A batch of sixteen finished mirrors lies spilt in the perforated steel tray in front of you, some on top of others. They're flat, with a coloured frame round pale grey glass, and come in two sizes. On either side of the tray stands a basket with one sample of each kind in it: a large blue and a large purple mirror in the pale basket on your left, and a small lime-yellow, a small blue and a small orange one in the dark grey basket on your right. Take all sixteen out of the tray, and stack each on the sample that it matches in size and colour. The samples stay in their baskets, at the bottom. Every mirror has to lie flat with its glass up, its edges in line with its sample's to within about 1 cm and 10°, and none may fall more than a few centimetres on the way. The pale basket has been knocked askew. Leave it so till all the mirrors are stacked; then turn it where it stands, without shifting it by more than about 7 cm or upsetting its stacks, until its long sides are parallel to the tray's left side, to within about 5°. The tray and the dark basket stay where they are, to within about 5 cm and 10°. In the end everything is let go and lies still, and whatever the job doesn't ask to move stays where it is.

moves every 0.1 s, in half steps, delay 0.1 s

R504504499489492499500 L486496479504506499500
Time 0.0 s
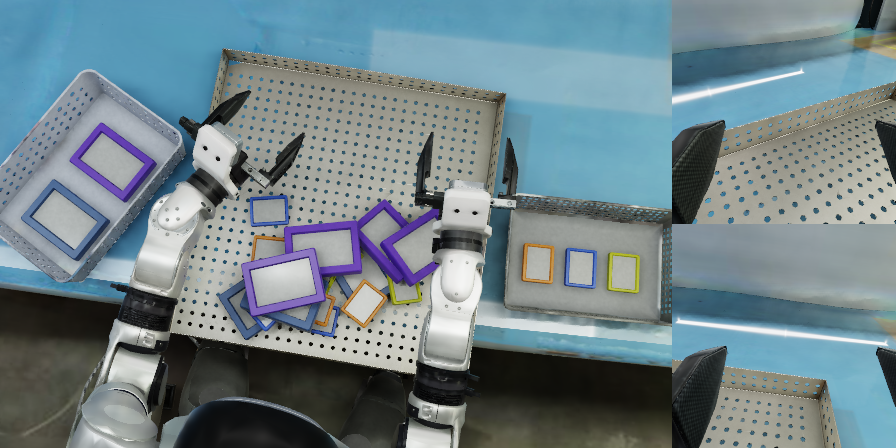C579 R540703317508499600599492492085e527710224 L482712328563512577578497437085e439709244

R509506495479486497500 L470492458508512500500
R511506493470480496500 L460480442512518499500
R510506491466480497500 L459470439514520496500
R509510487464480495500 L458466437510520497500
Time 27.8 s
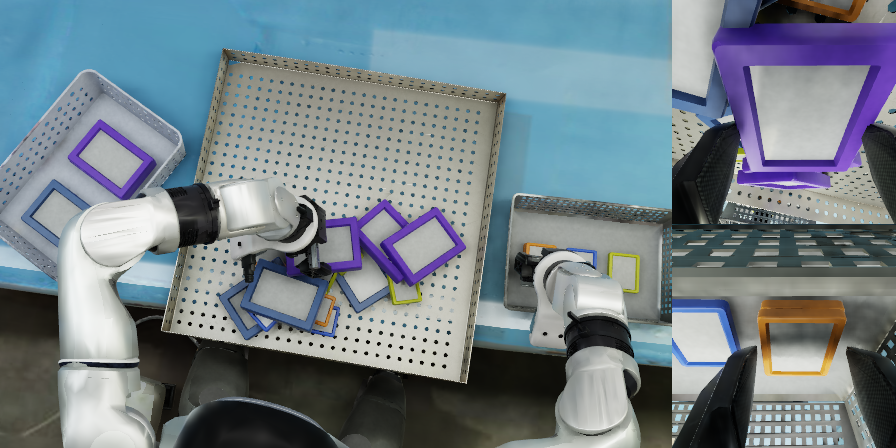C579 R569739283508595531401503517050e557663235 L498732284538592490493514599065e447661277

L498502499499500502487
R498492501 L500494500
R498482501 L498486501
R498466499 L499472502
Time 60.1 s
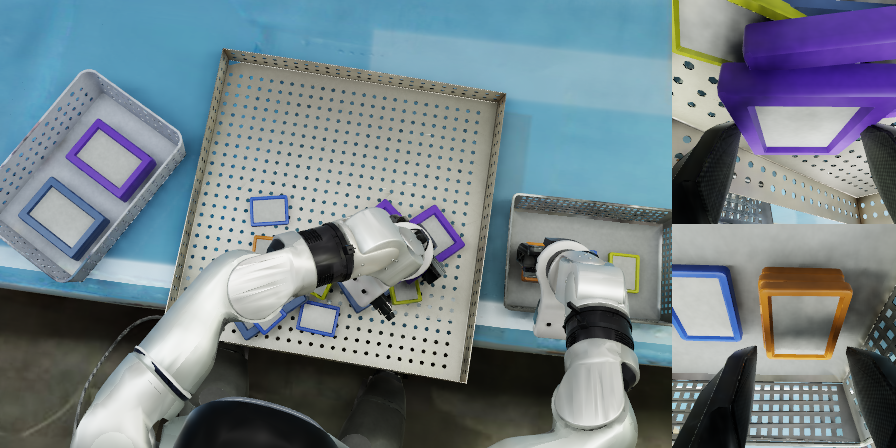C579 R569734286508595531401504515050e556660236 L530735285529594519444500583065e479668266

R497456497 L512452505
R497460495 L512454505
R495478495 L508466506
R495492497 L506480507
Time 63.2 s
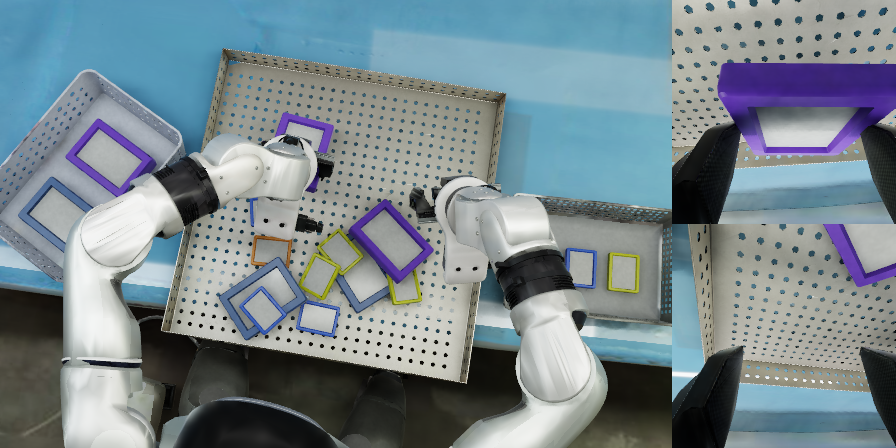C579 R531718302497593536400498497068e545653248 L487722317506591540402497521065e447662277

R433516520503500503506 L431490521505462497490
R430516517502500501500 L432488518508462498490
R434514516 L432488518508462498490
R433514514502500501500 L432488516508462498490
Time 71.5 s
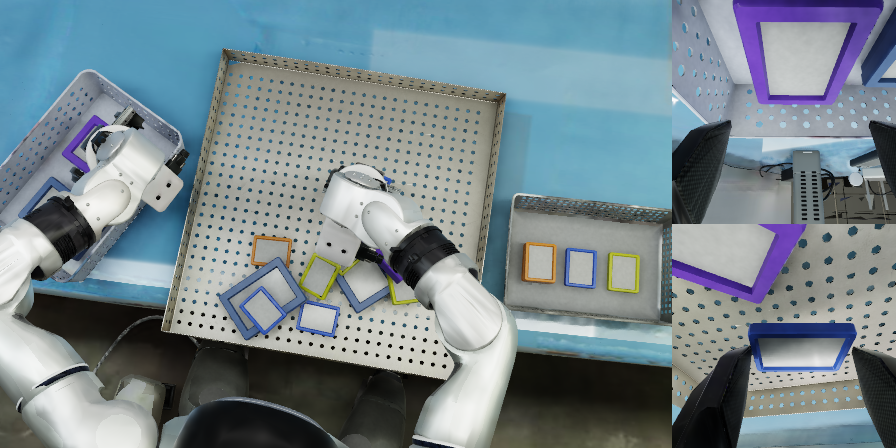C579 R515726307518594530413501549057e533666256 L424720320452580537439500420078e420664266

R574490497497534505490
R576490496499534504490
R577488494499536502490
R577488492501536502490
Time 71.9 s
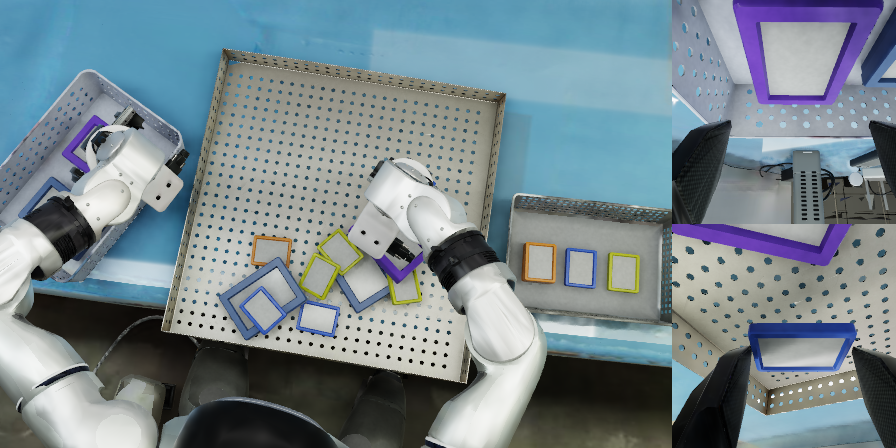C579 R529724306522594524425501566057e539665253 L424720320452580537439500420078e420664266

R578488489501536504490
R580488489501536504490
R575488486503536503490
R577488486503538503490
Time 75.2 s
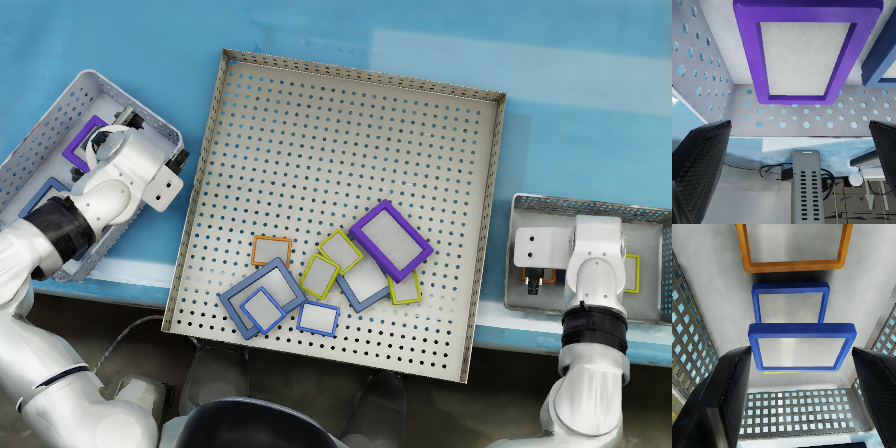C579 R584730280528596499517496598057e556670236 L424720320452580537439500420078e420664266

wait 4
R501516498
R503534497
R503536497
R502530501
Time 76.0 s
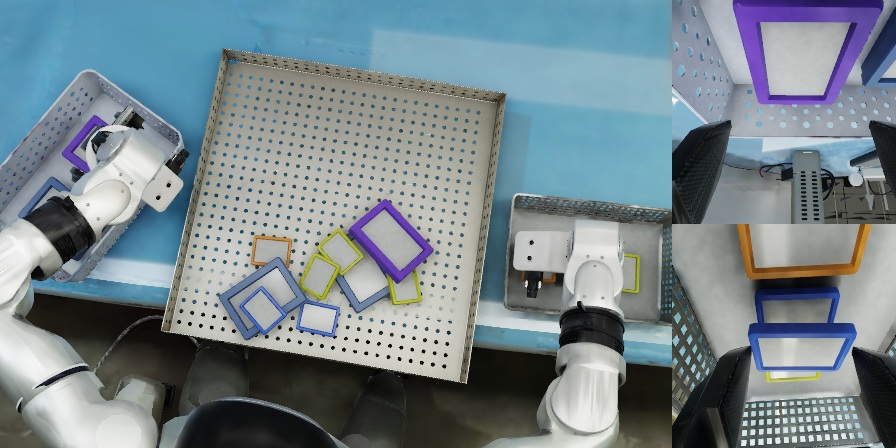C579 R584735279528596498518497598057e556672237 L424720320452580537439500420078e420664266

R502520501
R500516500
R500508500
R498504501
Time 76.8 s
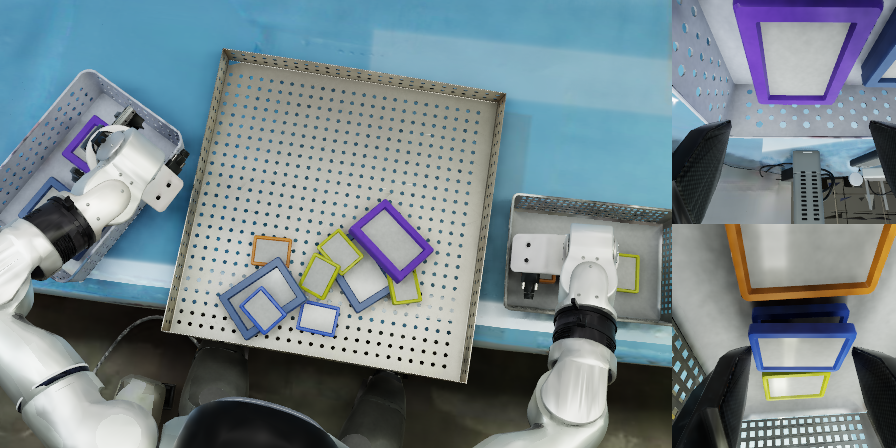C579 R584738279528596498518496598059e555674238 L424720320452580537439500420078e420664266

R500500500500500500508
hold
hold
hold
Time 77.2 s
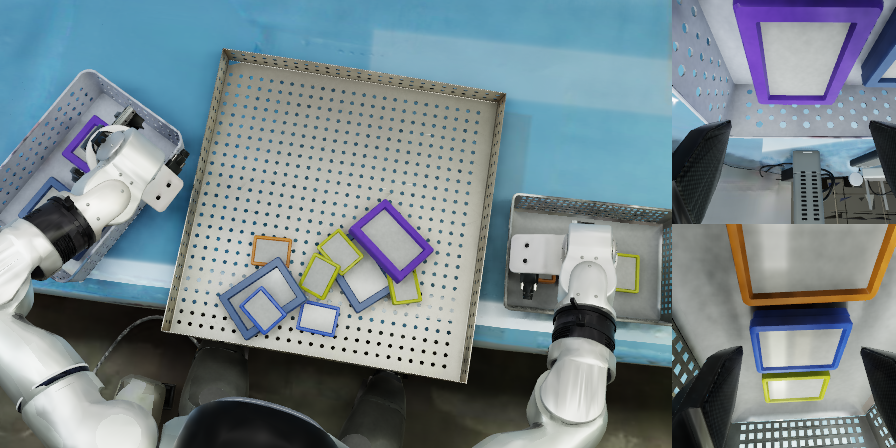C579 R584738279528596498517497598067e555674238 L424720320452580537439500420078e420664266

R502486499
R502474499
R495454503
R489442505501498502500
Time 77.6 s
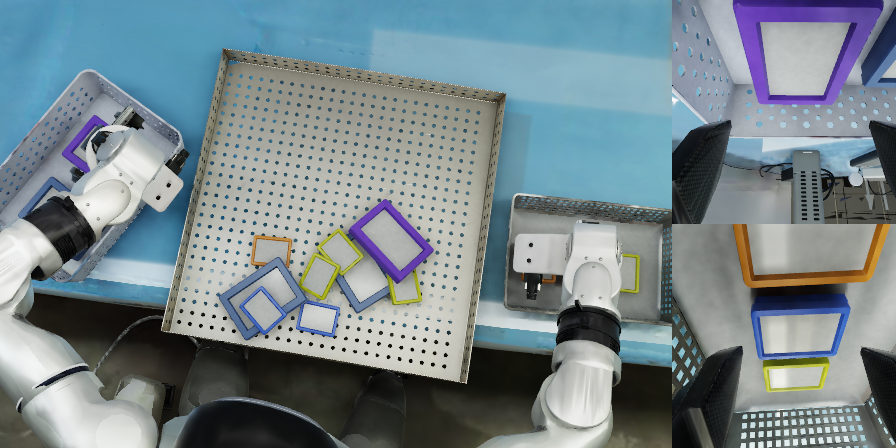C579 R585734279529596498518496598067e556671237 L424720320452580537439500420078e420664266

R466446511503494512500
R442458516505488519500
R422472519507486525500
R416476520507484527500
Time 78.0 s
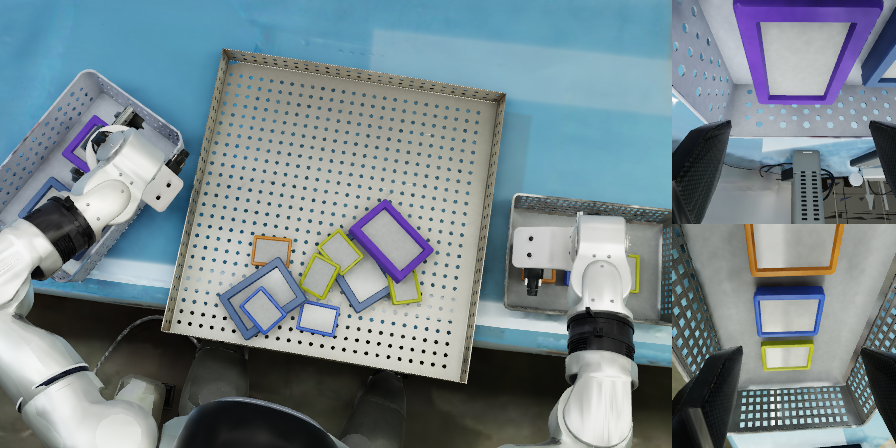C579 R578726280522598501513496599067e558667234 L424720320452580537439500420078e420664266

R414478519507486527500
R414478519507486525500
R413482517506486523500
R413484515504486524500
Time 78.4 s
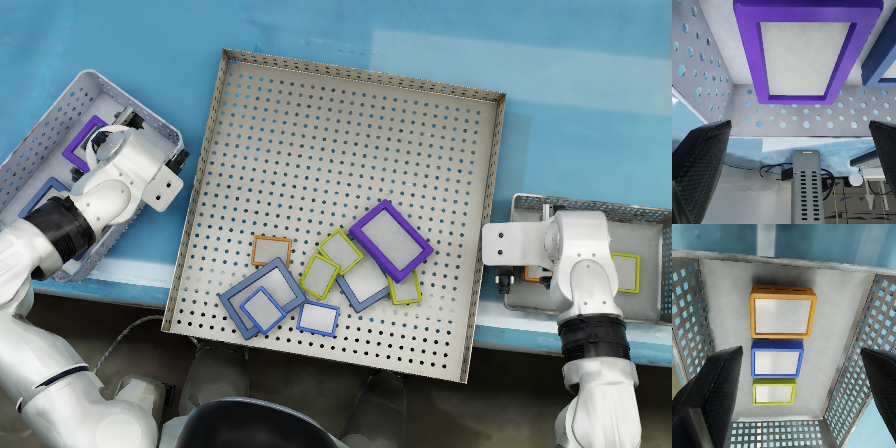C579 R564723283507600505506494600067e558665233 L424720320452580537439500420078e420664266

R412488513504484522500
R410492514503484520500
R409498510501482520500
R410500505501482518500
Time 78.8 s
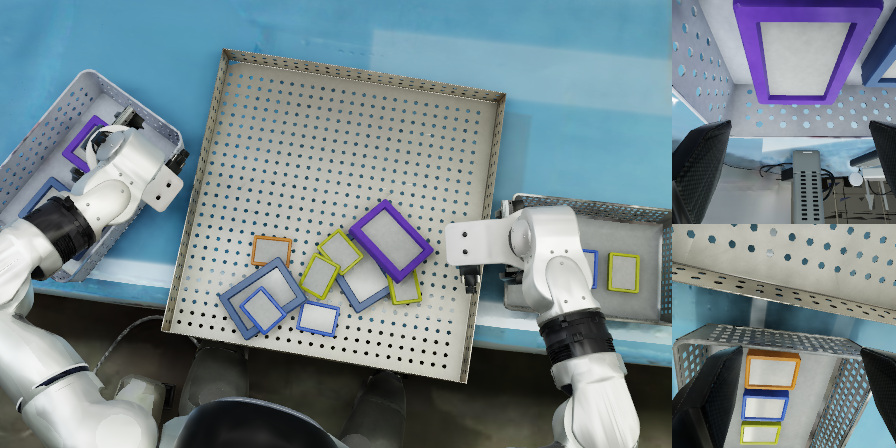C579 R550723284495600506497494600067e558666235 L424720320452580537439500420078e420664266

R411504501501482518505
R411508499500482516505
R412510497498482517500
R414510494498480515500
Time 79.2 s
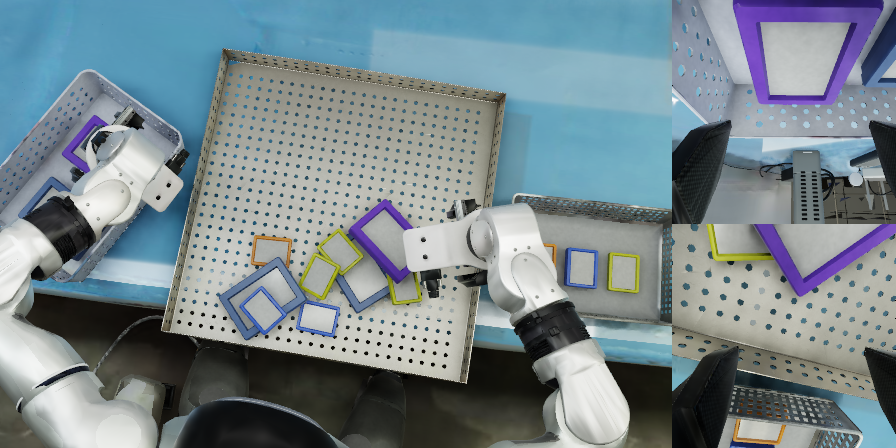C579 R535725284486599503487495599071e556668237 L424720320452580537439500420078e420664266

R414510490498480515500
R416510487497480513500
R415510485495480512500
R417510483495480512500
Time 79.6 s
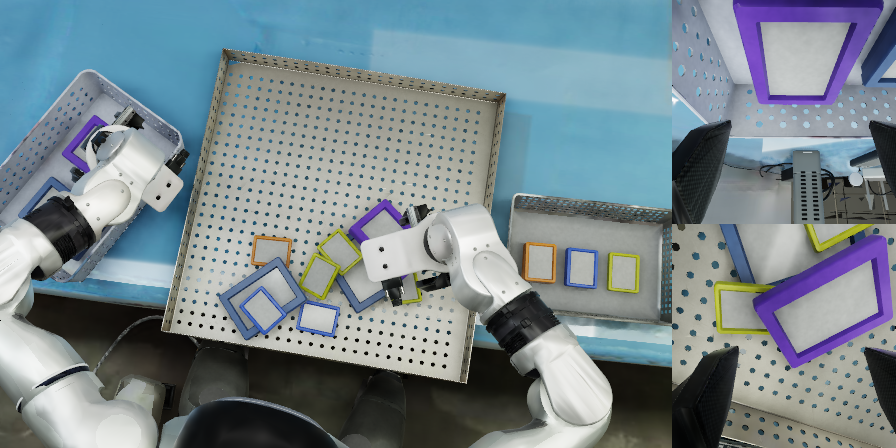C579 R521727282479598498476496597071e553670241 L424720320452580537439500420078e420664266

R419508482494480510500
R418506481494480510500
R418504479494480508500
R419502476493480506500
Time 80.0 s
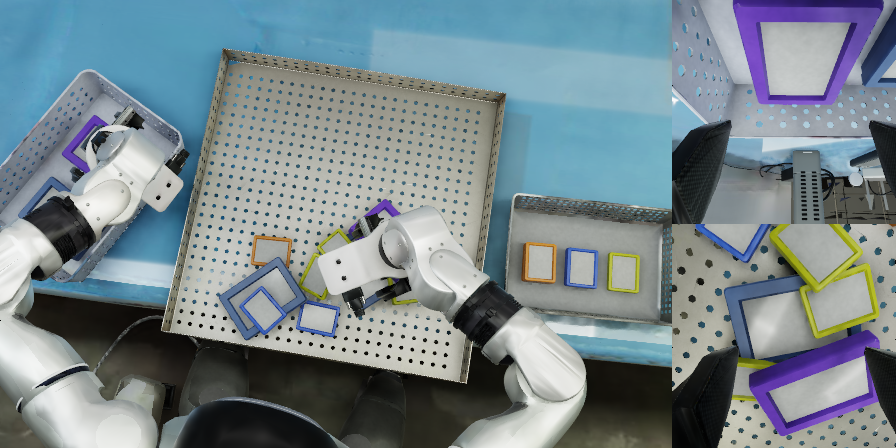C579 R507730278475596491464499593071e548673246 L424720320452580537439500420078e420664266

R420500474493480506500
R422500473493480504500
R424500471493478504500
R425500468492478502500
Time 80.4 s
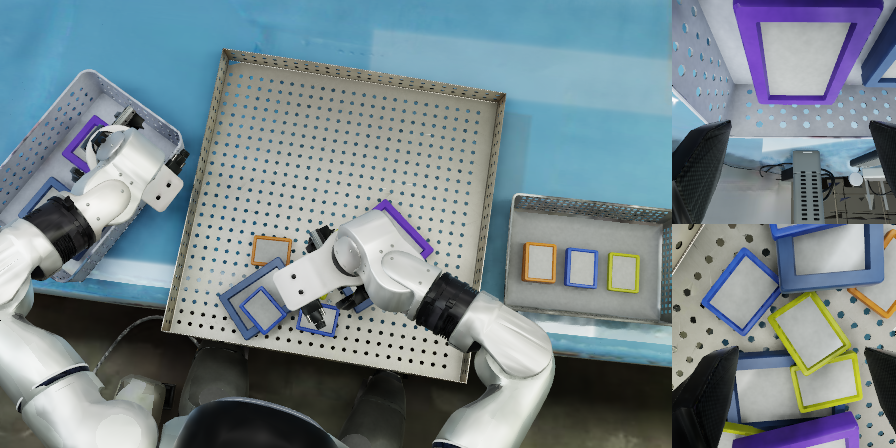C579 R493730274475595484452502588071e541675251 L424720320452580537439500420078e420664266

R453498479496488501500
R460496482496490501500
R459496480496488501500
R453494478495486503500
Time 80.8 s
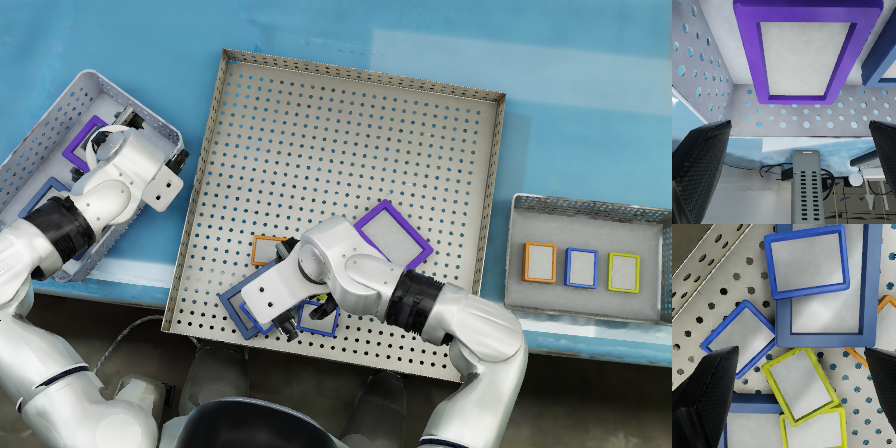C579 R485731270476595480445504583071e535676254 L424720320452580537439500420078e420664266

R467494486496490501500
R472494487496492501500
R474496486498492501500
R475496486499494502500
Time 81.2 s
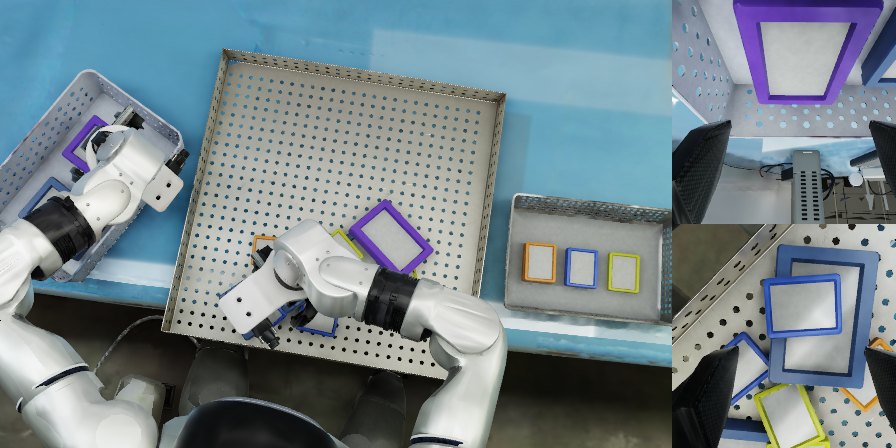C579 R480731268478595477441506580071e531676255 L424720320452580537439500420078e420664266

R478494487499494502500
R478494489499494502500
R476494488497492503500
R478494487496494501500
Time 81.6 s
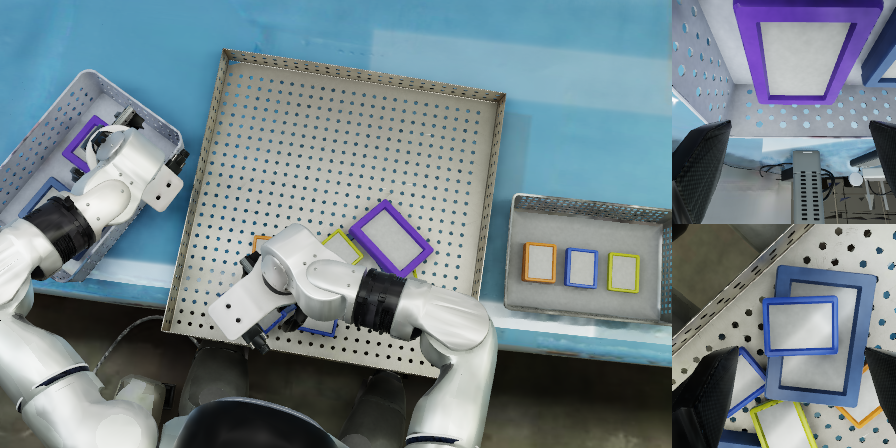C579 R478731266479595475439507579071e528677256 L424720320452580537439500420078e420664266

R483494490499494502500
R488494493
R491496496
R491494496
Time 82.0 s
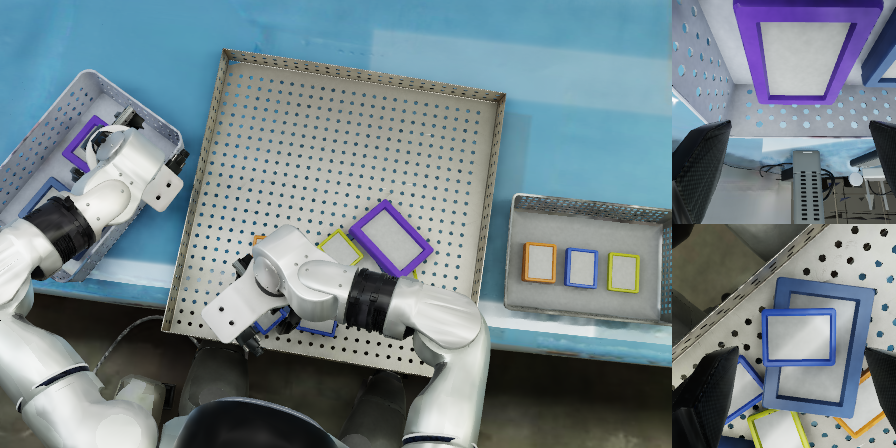C579 R476731266480595475438508578071e527677256 L424720320452580537439500420078e420664266

R491494496
R490494494
R493494496
R495496497
R498498499
hold
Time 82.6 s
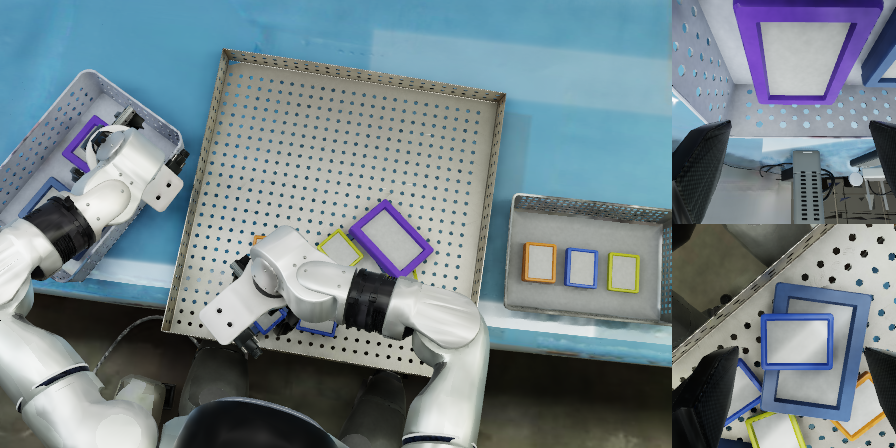C579 R476730265479594475437507577071e527677256 L424720320452580537439500420078e420664266

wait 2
R501518498496500501500
R503536497493500504500
R504542501
R505538505
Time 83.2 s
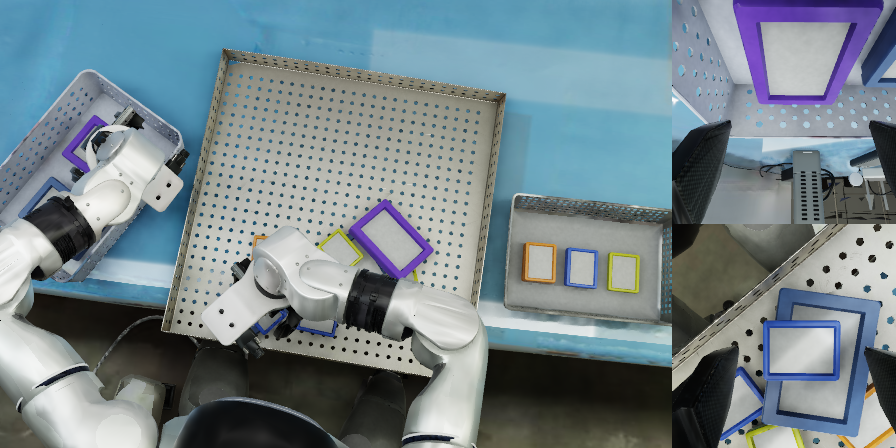C579 R476734264477593470437509577071e527679256 L424720320452580537439500420078e420664266

R505526505
R505520503
R503512503
R503508503
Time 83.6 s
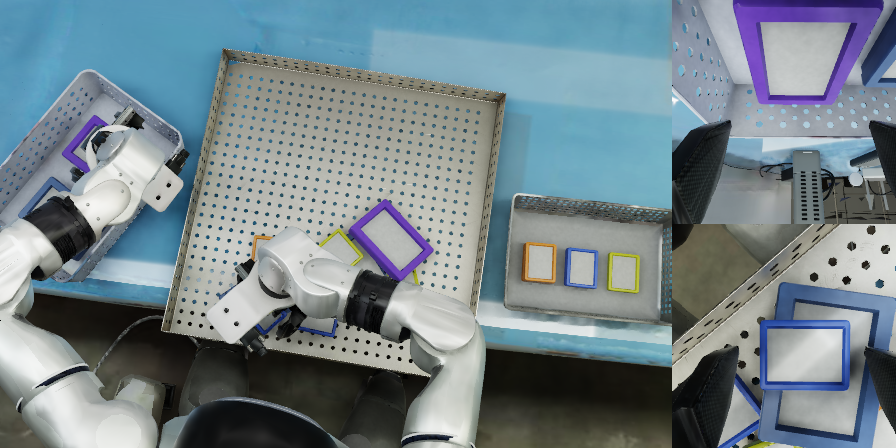C579 R476737264477593470437509577071e527681255 L424720320452580537439500420078e420664266

R502506501
R502506499
R502506501502500499467
R502504501502500499467
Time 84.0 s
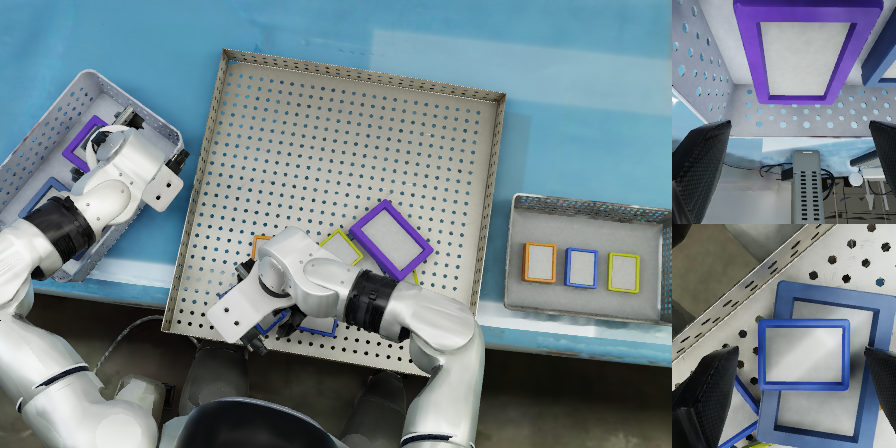C579 R476737265477593471437508577059e526681255 L424720320452580537439500420078e420664266

R502504499500500500480
R502504499500500500482
R502502499500500500482
R502502499500502500482
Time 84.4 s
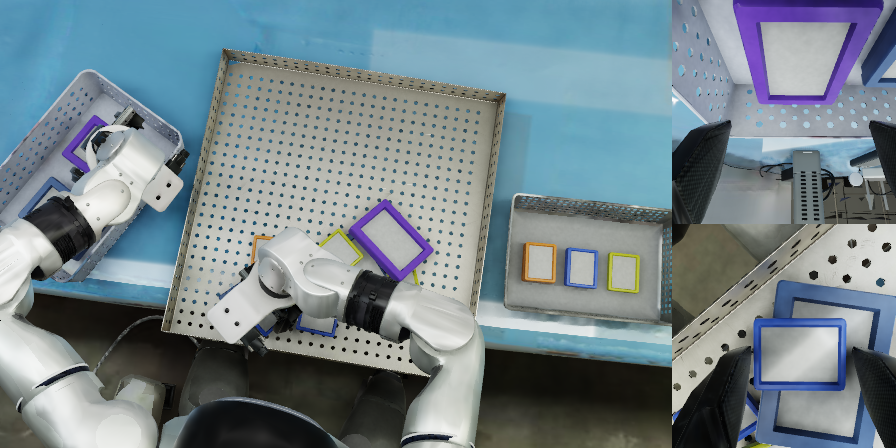C579 R476738265476593471436508576057e527681255 L424720320452580537439500420078e420664266

R502494499
R502486499
R502472499
R498460501
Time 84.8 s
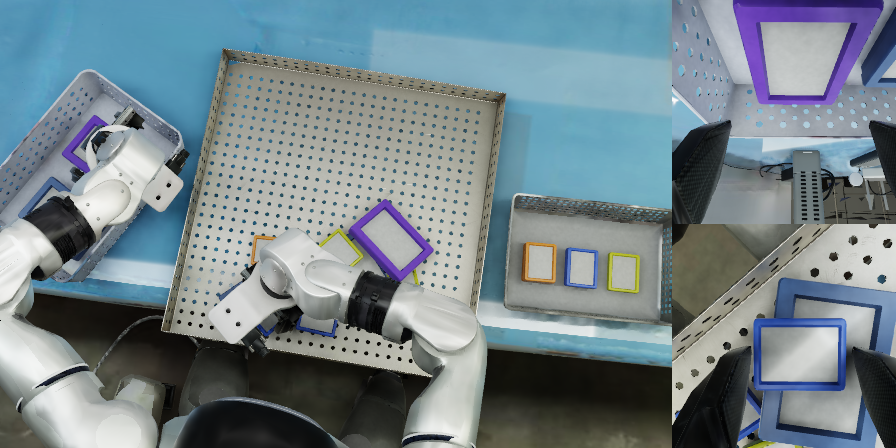C579 R477737265477593472437508577057e527680255 L424720320452580537439500420078e420664266

R494454500
R493454498
R495468497
R496480499
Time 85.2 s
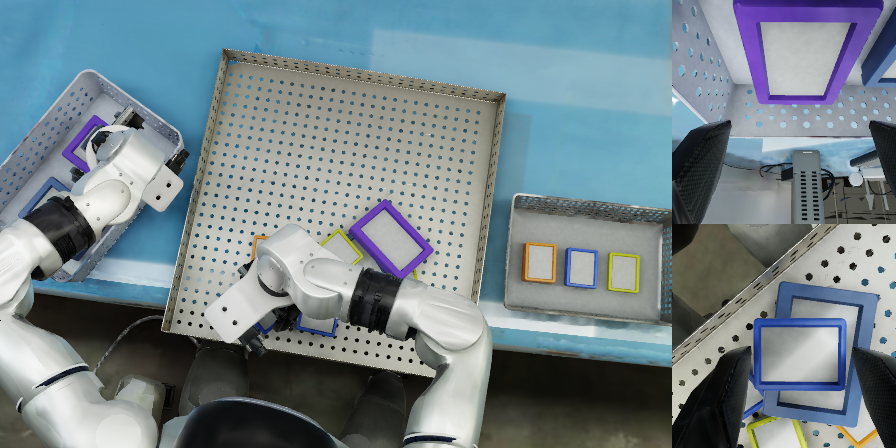C579 R476730265477593472437507577057e528678256 L424720320452580537439500420078e420664266

R496490499
R498490501
R498492501
R496492501
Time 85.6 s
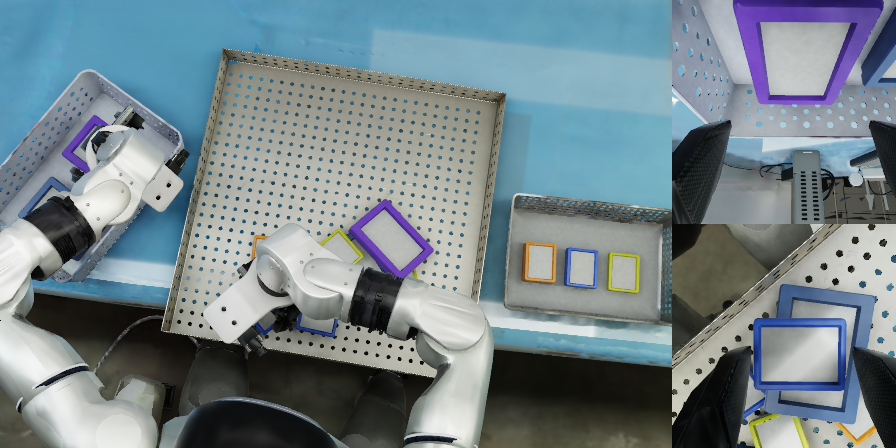C579 R476730265477593472437508577057e528677256 L424720320452580537439500420078e420664266

R496494501
R498496501
hold
hold
